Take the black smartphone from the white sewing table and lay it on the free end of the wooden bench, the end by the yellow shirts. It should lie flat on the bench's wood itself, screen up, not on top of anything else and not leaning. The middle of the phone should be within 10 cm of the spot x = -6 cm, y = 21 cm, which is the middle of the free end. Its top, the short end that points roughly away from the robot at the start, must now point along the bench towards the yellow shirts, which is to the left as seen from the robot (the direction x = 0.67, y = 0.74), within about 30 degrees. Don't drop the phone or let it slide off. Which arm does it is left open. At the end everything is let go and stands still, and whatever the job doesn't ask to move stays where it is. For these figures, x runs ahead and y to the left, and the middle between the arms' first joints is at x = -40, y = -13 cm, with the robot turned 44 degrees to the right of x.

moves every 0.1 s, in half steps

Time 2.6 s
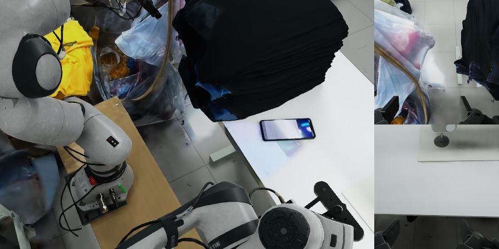C558 R568704304543587523545501411089e428658245 L471705496543588522545500411089e408632367

L487502491
L475502480498500503500
L452504457497500508500
L441504442496500509500
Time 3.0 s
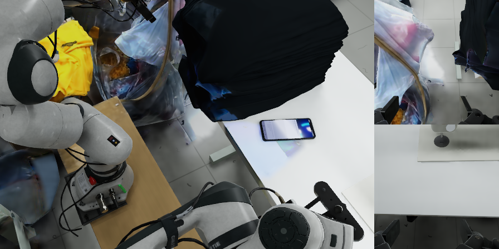C558 R568704304543587523545501411089e428658245 L464706491540590520545500411089e406634361

L433510414494498513500
L434514395492498514500
L453514382494498515500
L471516377495500514500
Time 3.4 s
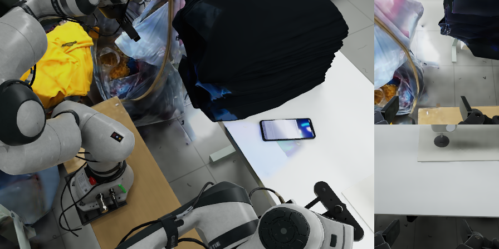C558 R568704304543587523545501411089e428658245 L453708469531594515546499411089e401643343

L495518375496500512500
L508518376495498511500
L524518378496498509500
L533518379497500508500
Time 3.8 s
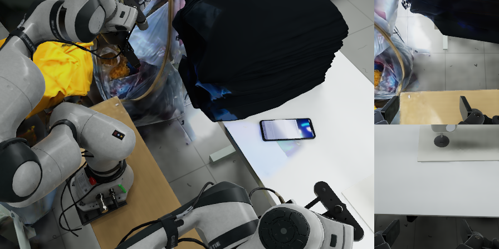C558 R568704304543587523545501411089e428658245 L455712444524596512546500411089e398659324

L542518380498500506500
L546518381498500506500
L550516383498502506500
L550516383498502506500
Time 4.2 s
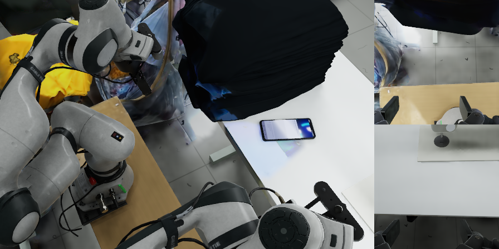C558 R568704304543587523545501411089e428658245 L464716420519598510544500410089e392679314

L550516383
L551518385499502504500
L551518385
L551516385499504504500
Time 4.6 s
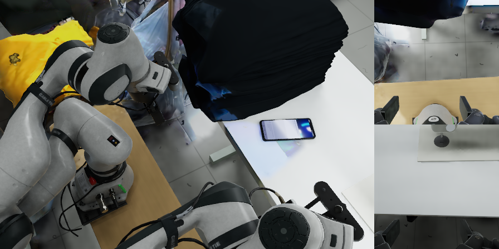C558 R568704304543587523545501411089e428658245 L475719396517598509543501409089e383694314

L556514385500506503500e443528540
L556514385500506503500e442502548
L562514387500506503500
L565512389500506503500
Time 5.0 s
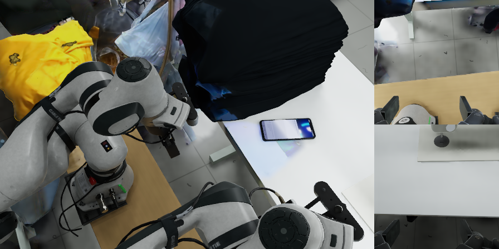C558 R568704304543587523545501411089e428658245 L484722375516598508538501408089e373696322

L575510399500506503500e505430518
L584508405499508504500e522410510
L597508417500512507500
L607506431499512509500
